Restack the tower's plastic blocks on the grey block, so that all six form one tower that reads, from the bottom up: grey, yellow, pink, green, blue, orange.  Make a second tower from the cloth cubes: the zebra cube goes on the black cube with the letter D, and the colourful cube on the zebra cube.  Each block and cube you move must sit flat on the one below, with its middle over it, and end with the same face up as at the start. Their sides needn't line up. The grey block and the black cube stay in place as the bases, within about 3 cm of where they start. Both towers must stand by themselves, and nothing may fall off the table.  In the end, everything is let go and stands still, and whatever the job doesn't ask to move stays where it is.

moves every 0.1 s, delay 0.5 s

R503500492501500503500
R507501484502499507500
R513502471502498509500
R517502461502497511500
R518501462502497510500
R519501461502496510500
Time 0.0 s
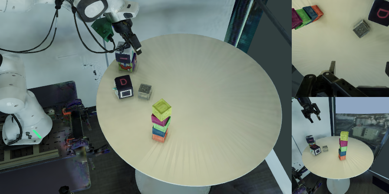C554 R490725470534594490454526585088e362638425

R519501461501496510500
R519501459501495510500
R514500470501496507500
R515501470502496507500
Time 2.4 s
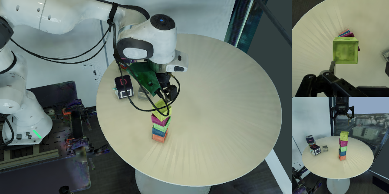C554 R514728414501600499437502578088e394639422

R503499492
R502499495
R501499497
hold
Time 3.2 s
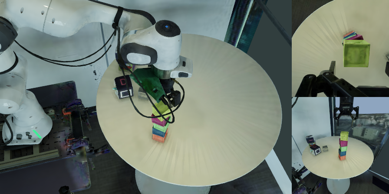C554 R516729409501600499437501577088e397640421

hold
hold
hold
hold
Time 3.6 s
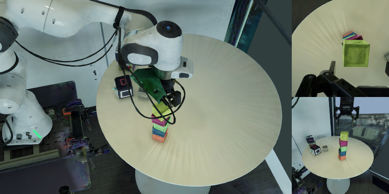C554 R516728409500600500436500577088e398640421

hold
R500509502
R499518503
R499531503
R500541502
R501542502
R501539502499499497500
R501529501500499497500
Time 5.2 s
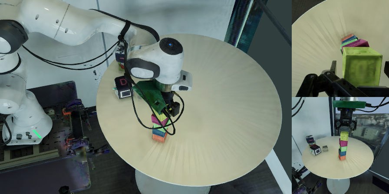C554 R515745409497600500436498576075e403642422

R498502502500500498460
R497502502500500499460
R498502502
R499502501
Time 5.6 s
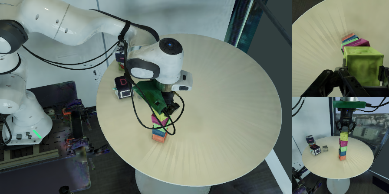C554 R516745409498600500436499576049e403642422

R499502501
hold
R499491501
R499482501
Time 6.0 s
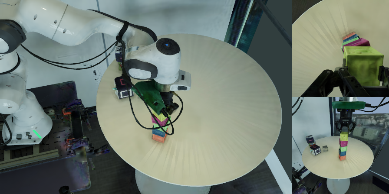C554 R516745409500600500436500576049e402642421

R498468505
R497456510
R493456520500502501490
R491462528499503501490
R488480536499503502490
R486496540499503502490
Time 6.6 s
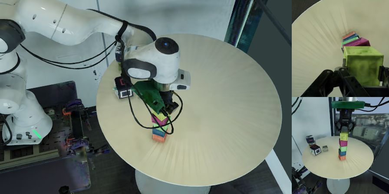C554 R516744410501600500435500576049e400641422

R486506537498503503490
R485513535498503502490
R488515533498504501490
R489516534498504499490
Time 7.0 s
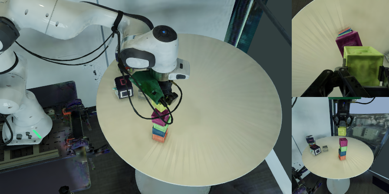C554 R515735418502600502435500576049e397640422

R493510525498503499490
R493511526498503499490
R493511527498503499490
R493515532498503498490
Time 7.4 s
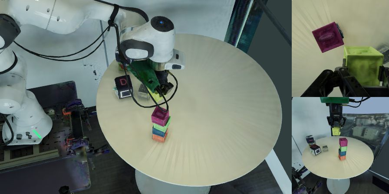C554 R511740430499600502436498577049e395640424

R495511525498503498490
R496512527498503499490
R496514528498503499490
R497517533498503499490
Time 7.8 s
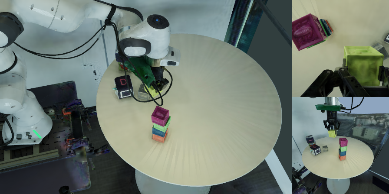C554 R507746440498600502437498578049e395640426

R499514527498503499490
R500517527498503499490
R500520527498503499490
R500524530498503499490
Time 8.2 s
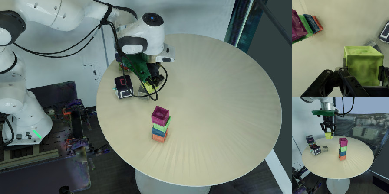C554 R504752449499600501438498578049e396640427

R501519524498503499490
R502523523498503499490
R503525519498503499490
R504527517498502499490
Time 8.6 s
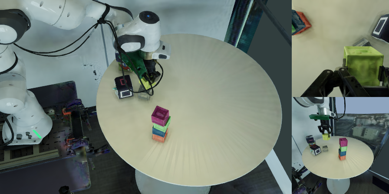C554 R501758459499600501439498579049e397641429

R505524514
R506521510
R508517506498502499490
R508514504498502499490
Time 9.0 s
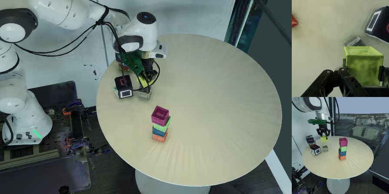C554 R499766467499600502440498580049e401642432

R508511502498502498490
R508509502498502498490
R508507502498502499490
R508507502
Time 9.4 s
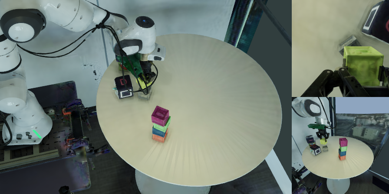C554 R498774470498600502441498580049e405644434

R508506503
R508505503
R508503502
R509500502
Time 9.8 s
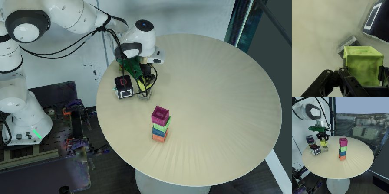C554 R498778471499600502441498581049e407645435

R509498501
R509497501
R509497501
R509497501
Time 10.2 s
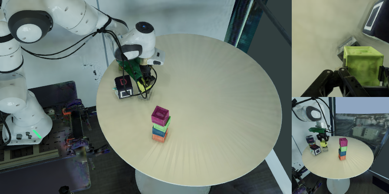C554 R498781471498600502442498581049e408645435

R508497501
R507498501
R505499500
R503500499
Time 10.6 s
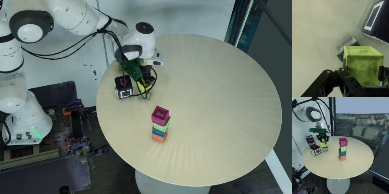C554 R498781471499600501442498581049e409646435

R501501498
R499500498
R498500498
R498499499
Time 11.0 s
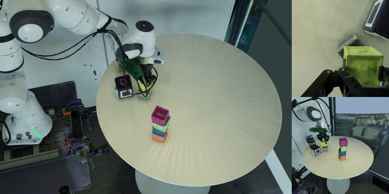C554 R500780472500600501442500582049e409646435

R498499499
R498498499
R498499499
hold
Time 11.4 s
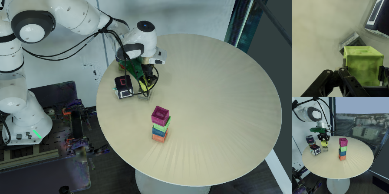C554 R500781472500600500443500582049e410646436

hold
hold
R501504501
R503510501
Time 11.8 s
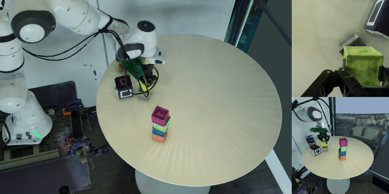C554 R500780472499600500443500582049e410646436

R503514501
R503517501
R504517502
R506515503
R507511503
R507509503501500497490
R507506503501500497539
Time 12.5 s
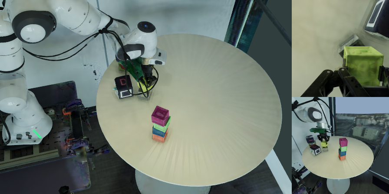C554 R499782471498600499442499582049e411647436

R507505503501500497539
R507505503501500497539
R507505503501500497531
R505505502501500497522
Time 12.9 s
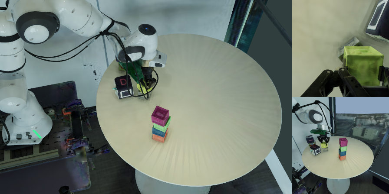C554 R499785471497600499442499582049e412648437

R503504501501500498514
R501502501501501499505
hold
R498499500
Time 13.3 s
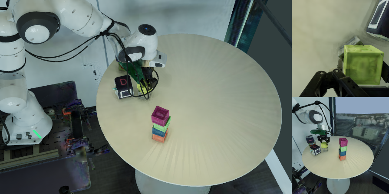C554 R500786471498600499442500581074e413648437

R498499500
R498499500
R498499499
R498499499
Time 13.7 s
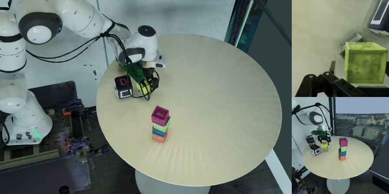C554 R501787472500600500442500582087e414649437

R498499499
R495488499
R493477498
R494461495500498500500
R494447492500496501500
R496441480499492502500
R498440470499489503500
R503445455500487503500
R507451445500485503500
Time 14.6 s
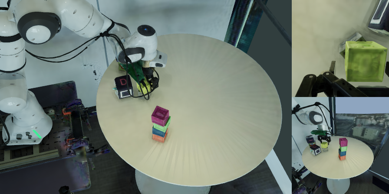C554 R502784472502600500442501582087e411647436

R508461444500486503500
R508468449500486503500
R507473455501487503500
R503481472501490503500
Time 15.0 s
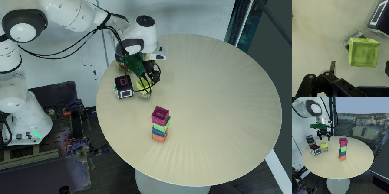C554 R502768466502600500437502578087e403643432

R504481472501490504500
R505480470501490504500
R507477464501488503500
R506480471501491503500
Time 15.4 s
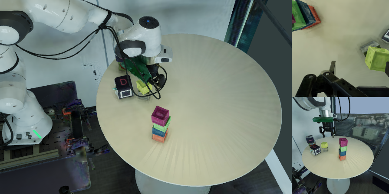C554 R506758449503600499429503570087e398641428

R505479469501491503500
R505479468501490503500
R507476463501488503500
R505480472501491503500
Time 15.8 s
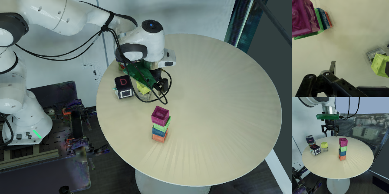C554 R508754439502600499424502564087e397640426

R506482472501491503500
R505484474501491503500
R505485475501491503500
R505486476502492503500
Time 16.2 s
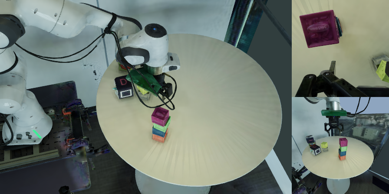C554 R510750429502600499419503559087e397640424

R505488480502493503500
R504493484502493503500
R504497488501494503500
R504501490501494504500
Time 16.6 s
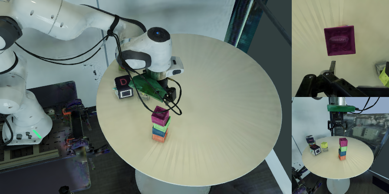C554 R512746420503600499416503554087e397640423

R504502491501495504500
R505503491501495504500
R505502490501495503500
R505501491501495503500
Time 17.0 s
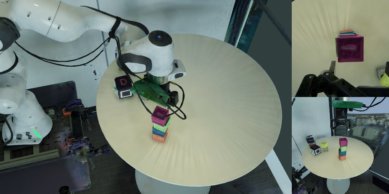C554 R513743414503600499413503550087e397640422

R504500494502496503500
R504499497502497503500
R503499499502497503500
R503498500501497503500
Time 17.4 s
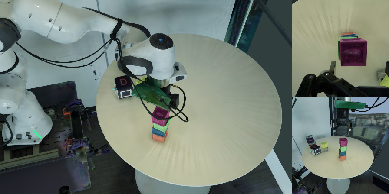C554 R514745412502600499412503548087e398641422

R503498500501497503500
R503498500501498502500
R502499500
hold
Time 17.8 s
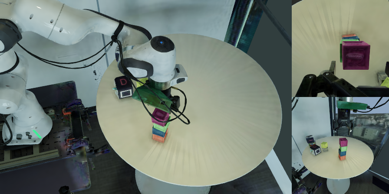C554 R514745410502600499412502547087e399641421

hold
hold
hold
hold
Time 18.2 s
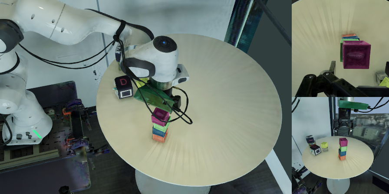C554 R515745410500600500411500545087e400641421

hold
hold
hold
hold
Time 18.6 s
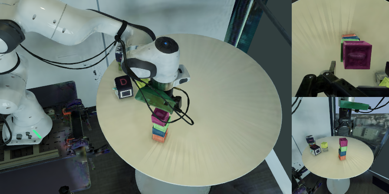C554 R515745410500600500411500545087e401642421

R499509500500499500500
R498518501
R498529501
R499537501
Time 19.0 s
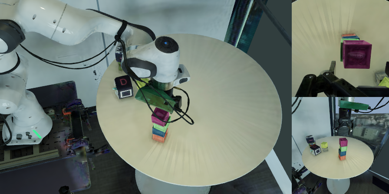C554 R515745410500600500411500545087e401642421

R502537500
R503534500
R504525500500499497500
R504518500500499497500
R504511500500499497460
R503506500500499497460
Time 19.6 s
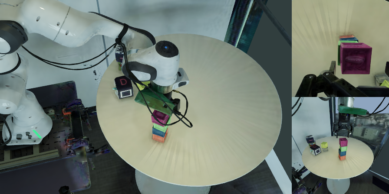C554 R513752411497600500411498545087e403642421

R503504500500499497460
R503504500500499497460
R503504500500499497460
R503504500500499497460
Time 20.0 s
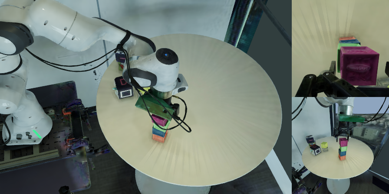C554 R514758411497600500411497545084e406643421

R501504500500499498460
R499504501501499499460
R499503501501499499460
R499503501
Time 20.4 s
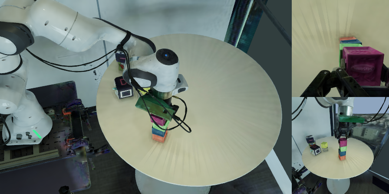C554 R514758411498600500410498544050e406644421

R499503501
R499502501
R499502501
R499493501
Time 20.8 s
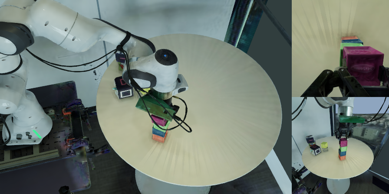C554 R515758411499600500410499544050e406644421

R499484501
R497474509
R495465516
R490466529
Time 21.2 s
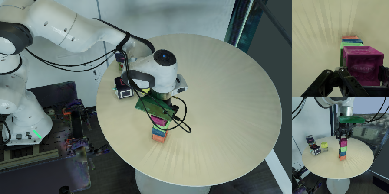C554 R515759411500600500410500543049e405643421

R486470539
R487478533499502502490
R485489535499503502490
R483497535498503503490
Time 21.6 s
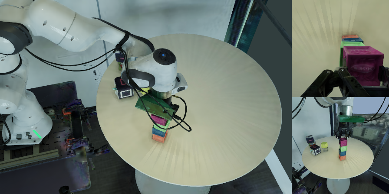C554 R515756412501600501409501542049e404643422

R483502537498503503490
R484504541498503502490
R486504542498503501490
R487505542498503500490
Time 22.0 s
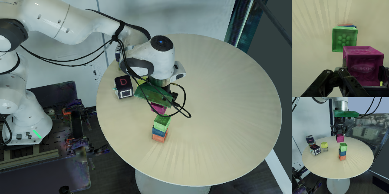C554 R513752423502600502409501541049e401641423

R491501529498503499490
R492501528498503499490
R493502530498503499490
R492504535498503499490
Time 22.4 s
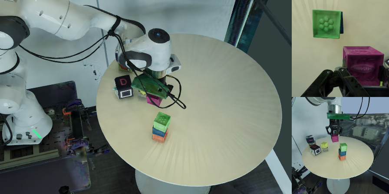C554 R509756436499600502409498541049e400641425

R495502528498503499490
R495504531498503499490
R496505530498503499490
R497506531498503499490
